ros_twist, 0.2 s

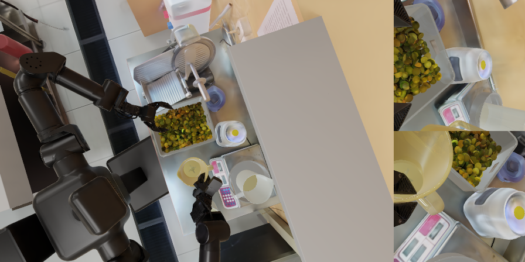R 382 -163 281, 27 30 -91, 49 -86 -14, 11. L 379 175 283, 60 -52 -61, -65 -76 0, 103. Camera 438 12 1362, 2 5 -100, 87 -49 0

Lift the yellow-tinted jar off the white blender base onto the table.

right_twist: {linear: {x: -0.131, y: -0.031, z: -0.182}, angular: {x: 0.03, y: -0.02, z: 0.70}}
right_gripper: {position: 0.000}
left_twist: {linear: {x: -0.174, y: 0.135, z: 0.079}, angular: {x: 0.14, y: 0.21, z: -0.11}}
left_gripper: {position: 0.103}
